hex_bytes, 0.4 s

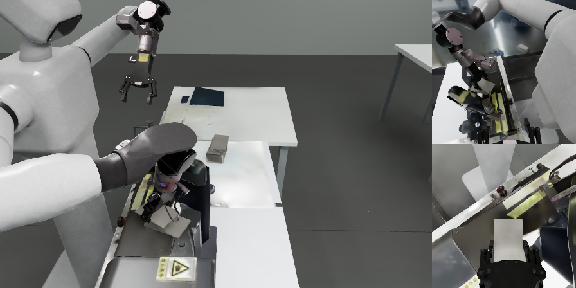R -153 592 608, -27 91 31, 60 -9 80, 61. L -227 388 846, -14 71 -69, -98 0 20, 70. Camera 790, 0 54 84, 100 0 0

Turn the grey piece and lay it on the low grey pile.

76885881F90389173638C800800800800800800001
